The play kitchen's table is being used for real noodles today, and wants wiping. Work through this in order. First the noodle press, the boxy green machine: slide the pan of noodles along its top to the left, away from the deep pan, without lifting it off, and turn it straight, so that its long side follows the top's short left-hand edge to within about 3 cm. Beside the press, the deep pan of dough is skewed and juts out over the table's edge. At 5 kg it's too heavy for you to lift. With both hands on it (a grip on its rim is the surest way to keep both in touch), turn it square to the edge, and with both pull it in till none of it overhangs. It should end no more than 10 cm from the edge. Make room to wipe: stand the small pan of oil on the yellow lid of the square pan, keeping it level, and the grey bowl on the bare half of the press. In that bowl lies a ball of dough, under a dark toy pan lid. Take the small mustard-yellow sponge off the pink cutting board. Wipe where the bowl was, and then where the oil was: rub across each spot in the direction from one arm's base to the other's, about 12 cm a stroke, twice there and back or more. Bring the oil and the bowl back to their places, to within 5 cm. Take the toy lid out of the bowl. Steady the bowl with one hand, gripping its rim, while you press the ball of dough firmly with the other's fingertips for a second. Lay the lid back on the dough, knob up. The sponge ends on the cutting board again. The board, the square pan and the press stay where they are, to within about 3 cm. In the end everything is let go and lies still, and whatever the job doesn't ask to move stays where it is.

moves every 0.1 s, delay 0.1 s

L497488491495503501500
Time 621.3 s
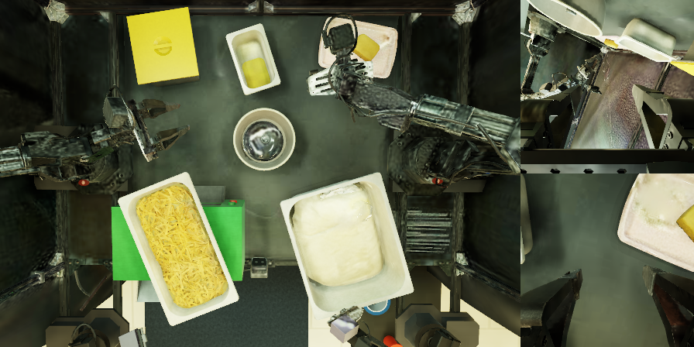C593 R542689303489588547598501522063 L454672275590527534458536584062

L493476481490507502500
L492467473488510505500
L491467470488511508500
L490471471490510512500
L489474471494510515500
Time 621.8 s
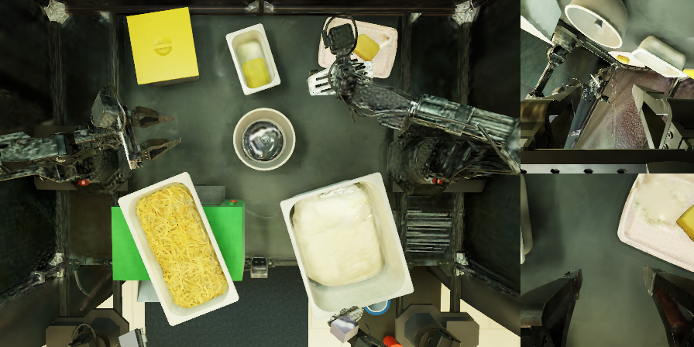C593 R542689303489588547598501522063 L450664264590541516464548580062

L490479472496510517478
L490481473496510518478
L491485475497510519487
L492487477497510520500
L493490478498509520500
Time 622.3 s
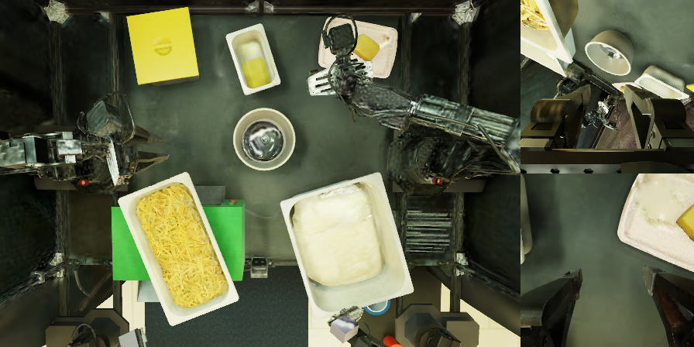C593 R542689303489588547598501522063 L445659253574567500462542582040

L493491478498509520500
L493492478499508520500
L493492480500508520500
L493493480501508521500
L493494481502508520500
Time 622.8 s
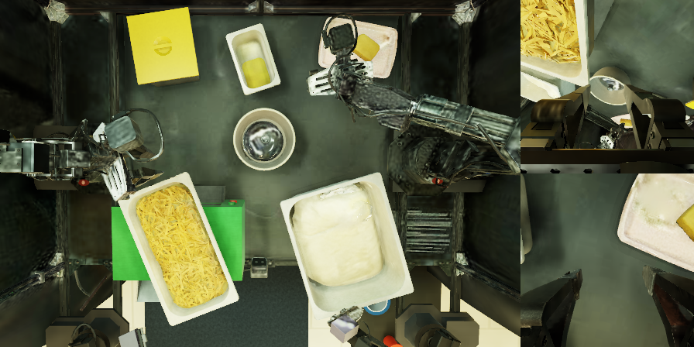C593 R542689303489588547598501522063 L442658245551586493459532585040

L493495482503507520500
L493495483504507520500
L496494488503505513500
L497494489503504511500
L497494490503504510500
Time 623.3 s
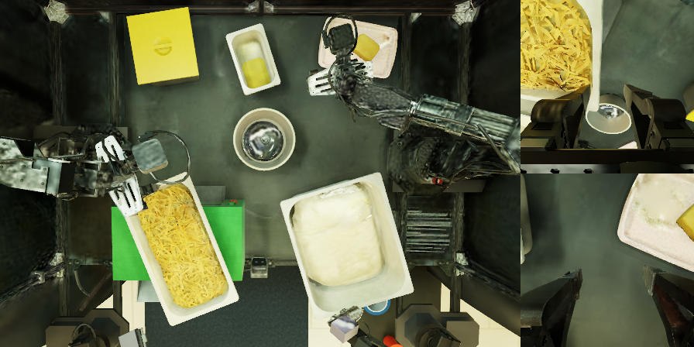C593 R542689303489588547598501522063 L439658239523597494460515590040

L497495490503505511500
L498495492502503507500
L498495493502502506500
L498495492503503507500
L497495491503504509500
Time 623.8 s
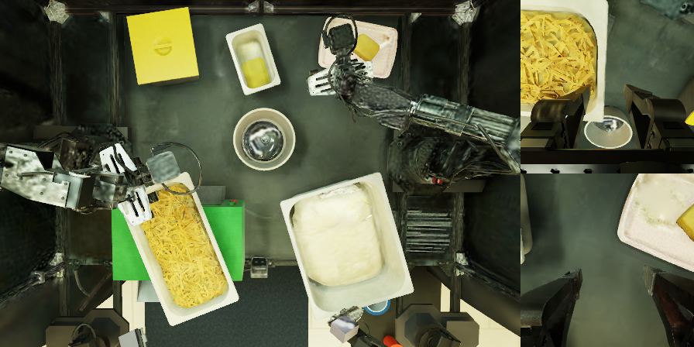C593 R542689303489588547598501522063 L437659235507600498463504593040

L497495492503503509500
L498494495502502505500
L499494497
L500494498
L501494498
